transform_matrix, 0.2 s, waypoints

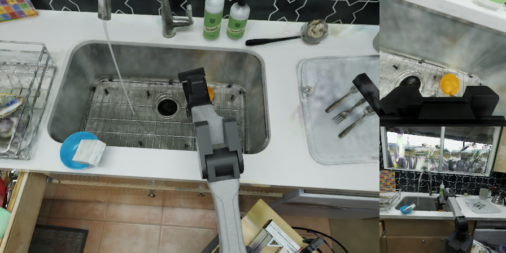R 377 500 116, 52 57 -64, 82 -55 18, 35. Camera -5 151 996, 28 29 -91, 73 -69 0
matrix: 0.252 0.815 0.521 0.377 0.614 -0.551 0.566 0.500 0.748 0.178 -0.639 0.116; gripper: 0.035

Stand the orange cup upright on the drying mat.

matrix: 0.259 0.813 0.522 0.383 0.623 -0.553 0.553 0.512 0.738 0.181 -0.649 0.108; gripper: 0.036
